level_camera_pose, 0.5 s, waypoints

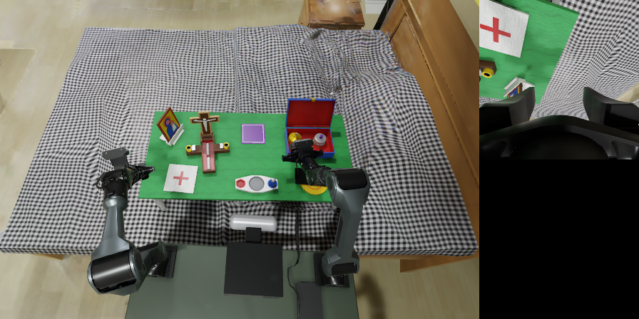R 258 1023 617, -14 51 85, -99 0 -16, 34. L -356 888 420, -16 85 50, -95 0 -30, 61. Camera 1347, 1 88 47, 100 -2 0
R565756404486551585401500484034 L411722355484585550405500470061

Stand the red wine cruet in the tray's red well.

R565756404487550586401500484016 L411722355484585550405500470062
